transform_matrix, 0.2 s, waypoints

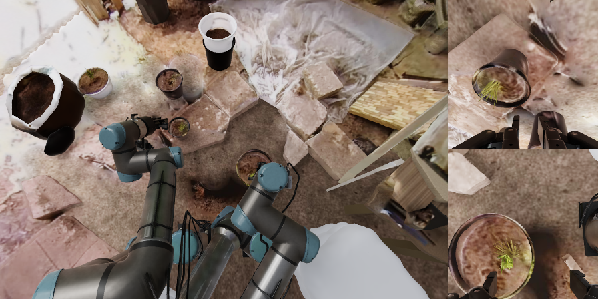R 228 -130 235, 8 -2 -100, -99 8 -8, 87. L 503 271 223, 55 -23 -80, 23 97 -12, 26. Camera 107 1 1095, 29 0 -96, 0 -100 0
right matrix: -0.084 -0.994 0.077 0.228 -0.996 0.083 -0.017 -0.130 0.011 -0.078 -0.997 0.235; gripper: 0.087
left matrix: -0.800 0.235 0.552 0.503 0.123 0.965 -0.231 0.271 -0.587 -0.117 -0.801 0.223; gripper: 0.026

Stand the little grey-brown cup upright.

right matrix: -0.083 -0.994 0.076 0.229 -0.996 0.082 -0.017 -0.130 0.011 -0.078 -0.997 0.235; gripper: 0.088
left matrix: -0.895 0.234 0.381 0.494 0.123 0.948 -0.293 0.286 -0.430 -0.215 -0.877 0.238
